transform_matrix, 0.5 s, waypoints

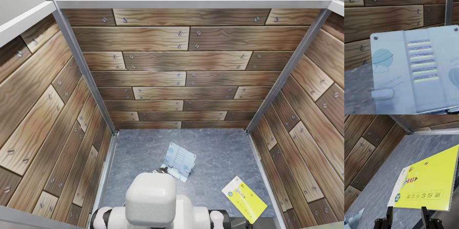R 28 -498 69, 97 -16 -16, -22 -61 -76, 44. L 380 -3 30, 79 -57 -22, -59 -80 -7, 4. Camera -86 -48 1173, 66 0 -75, 1 -100 0
right matrix: -0.026 -0.222 0.975 0.028 -0.776 -0.610 -0.160 -0.498 0.630 -0.761 -0.156 0.069; gripper: 0.044
left matrix: 0.132 -0.592 0.795 0.380 -0.184 -0.803 -0.568 -0.003 0.974 -0.071 -0.215 0.030; gripper: 0.004

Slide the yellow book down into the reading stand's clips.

right matrix: -0.115 -0.234 0.965 0.019 -0.815 -0.533 -0.227 -0.502 0.567 -0.813 -0.129 0.070; gripper: 0.045
left matrix: 0.132 -0.593 0.794 0.380 -0.184 -0.802 -0.568 -0.003 0.974 -0.071 -0.215 0.030; gripper: 0.000
